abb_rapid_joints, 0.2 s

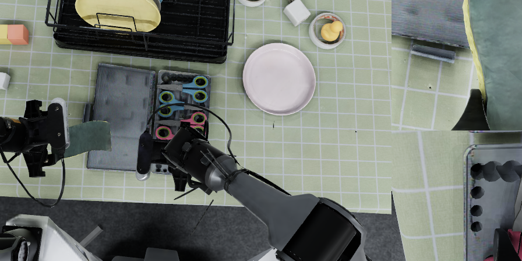R joints 55 113 -67 -4 47 -33, 211 -17 43, -1 -1 -100, 100 -1 -1, 26. L joints 5 82 -35 -30 49 101, 217 237 97, 5 -34 -94, -98 -19 1, 53. Camera 144 17 864, 16 -7 -98, 8 -99 9
T_ROB_R: MoveAbsJ [55.4,112.9,-67.0,-3.6,47.5,-33.4], vmax, fine, tool0;
T_ROB_R: g_MoveTo 26.0;
T_ROB_L: MoveAbsJ [5.0,81.6,-35.2,-30.1,49.1,101.4], vmax, fine, tool0;
T_ROB_L: g_MoveTo 52.9;

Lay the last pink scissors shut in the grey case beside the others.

T_ROB_R: MoveAbsJ [55.4,112.9,-65.8,-4.1,46.0,-33.4], vmax, fine, tool0;
T_ROB_R: g_MoveTo 0.0;
T_ROB_L: g_MoveTo 12.8;
